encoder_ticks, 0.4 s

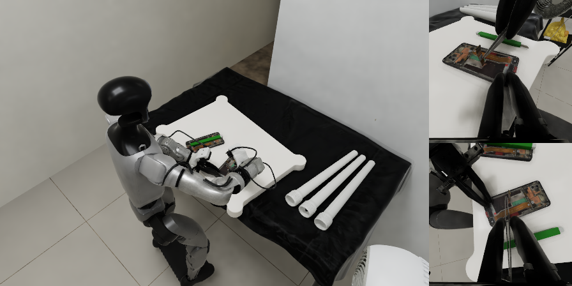R joints -60 -66 68 18 38 6 64, 296 -141 97, 3 61 -79, 100 -6 0, 6. L joints -16 15 -49 -15 -22 38 9, 253 -86 58, 58 -68 -45, -77 -64 -1, 0. Camera -189 -674 1015, 40 55 -73, 81 -59 0
1370,1303,2827,2248,2480,2113,2780,6,1865,2217,1486,1873,1796,2480,2148,0

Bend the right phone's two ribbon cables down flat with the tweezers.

1324,1402,2865,2398,2482,2074,2801,0,1863,2217,1488,1873,1787,2495,2145,0
